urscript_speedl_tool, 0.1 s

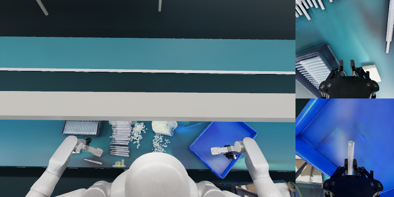R 524 1167 154, 0 100 0, -5 0 100, 12. L -404 1168 218, 1 98 21, -43 19 -88, 18. Camera 1244, 0 90 43, 100 0 0

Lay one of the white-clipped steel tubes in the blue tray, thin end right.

speedl(in_tool([0.000, 0.000, 0.000, 0.00, 0.00, 0.00]), a=5) # right
rq_move(255) # right
speedl(in_tool([-0.038, 0.291, 0.036, -0.55, 0.17, -0.54]), a=5) # left
rq_move(187) # left
